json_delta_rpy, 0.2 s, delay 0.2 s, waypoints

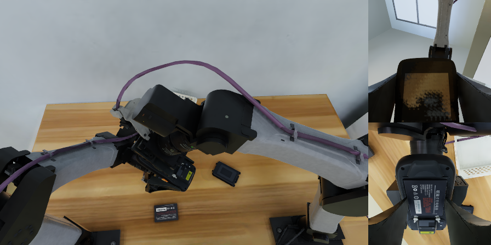R 161 90 251, 26 48 -84, 87 -50 -2, 49. L 132 42 197, -49 -86 -11, 87 -49 -1, 75. Camera -47 72 742, 52 -7 -85, -8 -100 4

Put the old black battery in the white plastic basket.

{"right": {"position": {"x": -4.6, "y": -7.2, "z": 24.1}, "rotation": {"roll": -0.3, "pitch": 0.5, "yaw": 0.1}, "grip": 0.06}, "left": {"position": {"x": -0.3, "y": -0.5, "z": -0.5}, "rotation": {"roll": -0.2, "pitch": 0.6, "yaw": 0.0}, "grip": 0.39}}
